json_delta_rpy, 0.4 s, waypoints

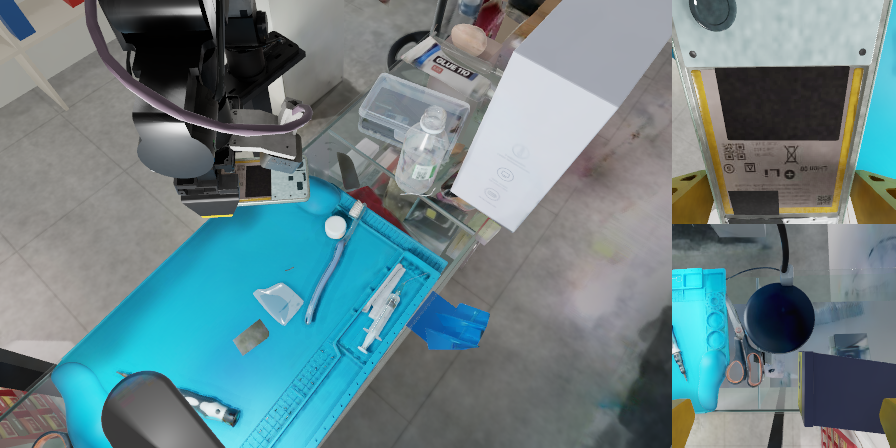R 276 -355 313, 50 0 -86, -1 -100 0, 94. L 204 96 114, 1 -5 -100, 71 -70 4, 69. Camera 493 -36 560, -29 35 -89, 76 65 1

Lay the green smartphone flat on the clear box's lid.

{"right": {"position": {"x": 0.2, "y": 0.1, "z": 0.2}, "rotation": {"roll": 0.0, "pitch": -0.1, "yaw": 0.0}}, "left": {"position": {"x": -20.3, "y": 174.7, "z": 20.9}, "rotation": {"roll": 0.7, "pitch": -0.9, "yaw": -16.4}, "grip": 0.66}}
